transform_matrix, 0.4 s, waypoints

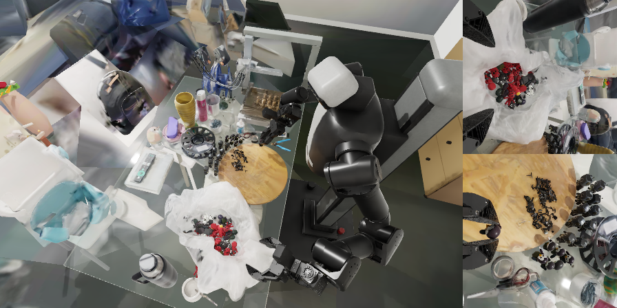R 285 -173 98, 49 11 -87, 21 -98 0, 22. L 263 446 222, 75 -31 -59, -38 -92 0, 92. Camera 302 651 1172, 10 -55 -83, -98 -19 0
right matrix: 0.850 0.205 0.485 0.285 0.176 -0.979 0.105 -0.173 0.496 -0.004 -0.868 0.098; gripper: 0.022
left matrix: 0.546 -0.382 0.746 0.263 -0.224 -0.924 -0.309 0.446 0.807 0.002 -0.590 0.222; gripper: 0.092

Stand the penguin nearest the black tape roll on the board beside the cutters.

right matrix: 0.844 0.220 0.489 0.235 0.190 -0.976 0.110 -0.147 0.501 0.000 -0.865 0.095; gripper: 0.011
